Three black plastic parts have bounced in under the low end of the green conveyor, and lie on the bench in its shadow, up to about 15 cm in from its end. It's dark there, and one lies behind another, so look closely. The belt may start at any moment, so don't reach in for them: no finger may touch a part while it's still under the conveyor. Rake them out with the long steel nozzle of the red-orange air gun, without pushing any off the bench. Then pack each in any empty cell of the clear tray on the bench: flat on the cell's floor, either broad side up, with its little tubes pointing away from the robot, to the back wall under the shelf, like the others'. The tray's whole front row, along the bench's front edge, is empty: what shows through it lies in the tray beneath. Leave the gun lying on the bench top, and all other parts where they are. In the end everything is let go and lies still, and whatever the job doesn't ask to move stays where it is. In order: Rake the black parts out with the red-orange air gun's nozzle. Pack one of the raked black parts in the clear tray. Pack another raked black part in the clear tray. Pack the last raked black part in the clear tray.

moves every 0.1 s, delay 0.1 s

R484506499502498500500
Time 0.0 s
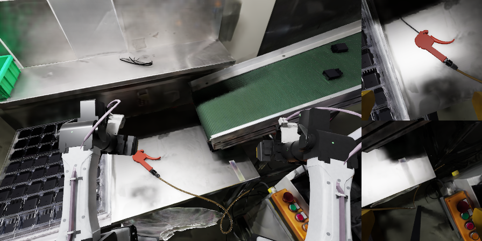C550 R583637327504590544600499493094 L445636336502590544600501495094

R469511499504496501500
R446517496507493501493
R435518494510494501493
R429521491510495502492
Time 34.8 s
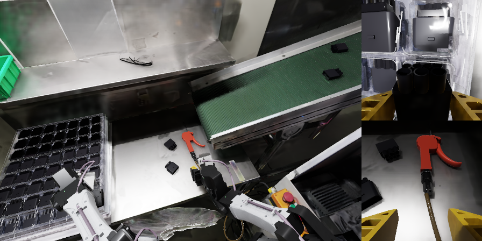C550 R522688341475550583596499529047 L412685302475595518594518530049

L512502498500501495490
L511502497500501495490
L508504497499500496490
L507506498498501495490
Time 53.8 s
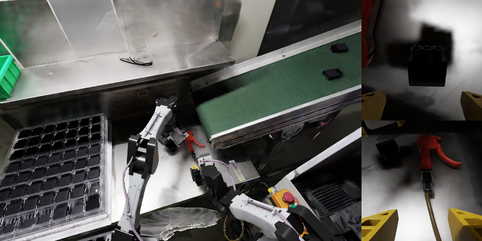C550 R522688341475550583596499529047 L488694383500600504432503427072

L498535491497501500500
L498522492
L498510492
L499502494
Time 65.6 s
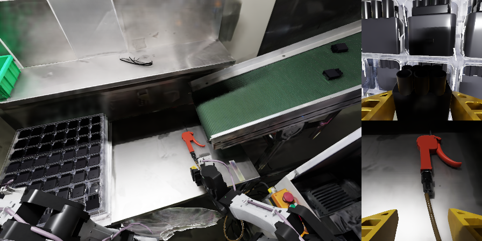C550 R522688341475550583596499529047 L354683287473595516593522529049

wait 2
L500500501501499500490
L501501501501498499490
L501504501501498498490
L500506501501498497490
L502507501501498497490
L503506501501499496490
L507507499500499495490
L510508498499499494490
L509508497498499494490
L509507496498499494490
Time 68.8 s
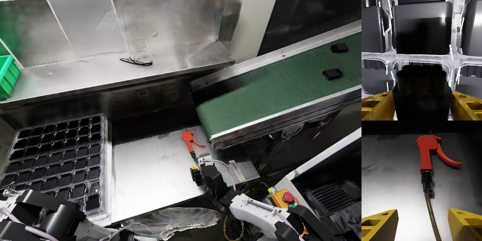C550 R522688341475550583596499529047 L355688286480597515594515529051

L501502500499500499511
hold
L499495501
L499494501
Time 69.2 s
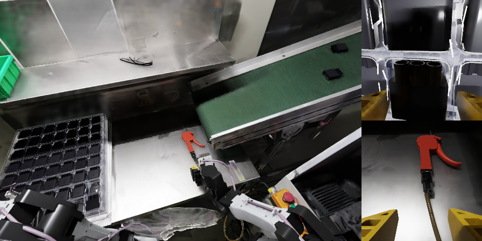C550 R522688341475550583596499529047 L356690285483598512595513529063

L499491502501500503500
L499488502502500504500
L498479501502500507500
L498471502502500509500
L498457503502500508500
L499448502502500506500
L511437506502500501500
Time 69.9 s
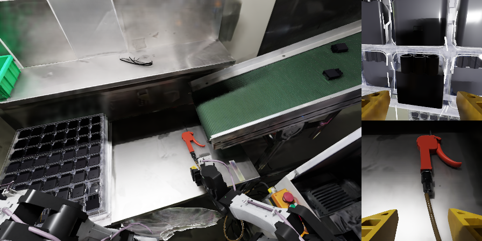C550 R522688341475550583596499529047 L357684285481597512594515530063

L522428510502500500500
L539428513502500498509
L548434516502501496509
L548444514501501496508
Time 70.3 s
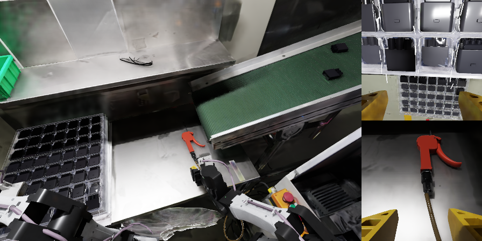C550 R522688341475550583596499529047 L369666285492599511596504529070

L543453511501500497500
L524469508
L508481506502499503500
L500488505502499504500
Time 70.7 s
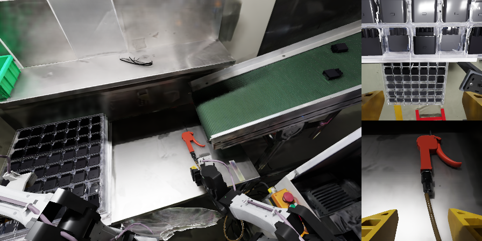C550 R522688341475550583596499529047 L383654287501599510596496528075

L499490505502500504500
L499491505502500504500
L499491505502500503500
L500492504502500503500
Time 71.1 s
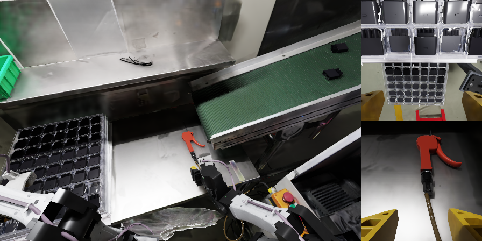C550 R522688341475550583596499529047 L383654287500599510596497529075

L500493503502500503500
L501496502
L501498502
hold
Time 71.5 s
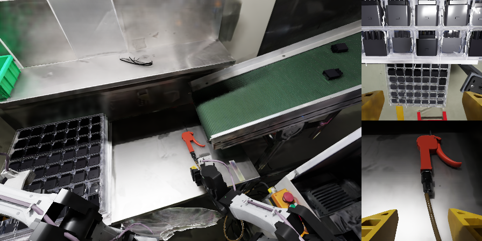C550 R522688341475550583596499529047 L383652288497599511596499529075

hold
hold
hold
hold
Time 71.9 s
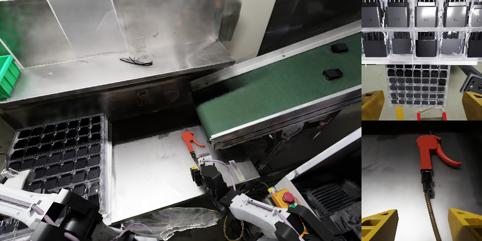C550 R522688341475550583596499529047 L383652288497599512596499529075

hold
hold
hold
hold
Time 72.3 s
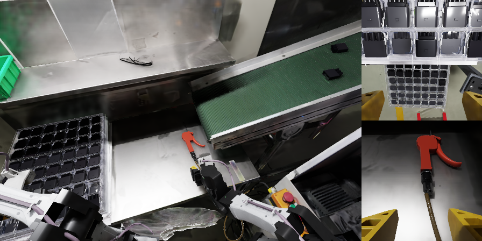C550 R522688341475550583596499529047 L383652288497599512596499529075

hold
hold
hold
hold
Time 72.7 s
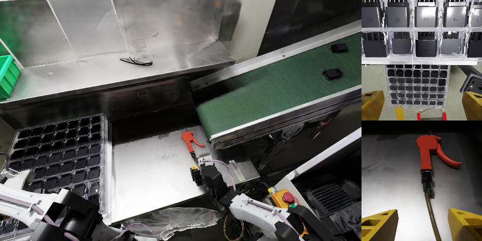C550 R522688341475550583596499529047 L383652288497599512596499529075

hold
hold
hold
hold
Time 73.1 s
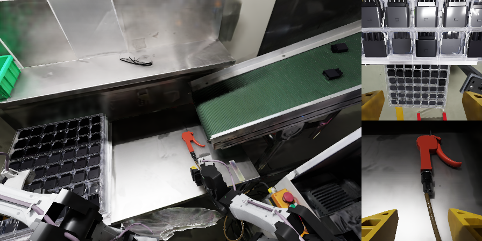C550 R522688341475550583596499529047 L383652288497599512596499529075

done
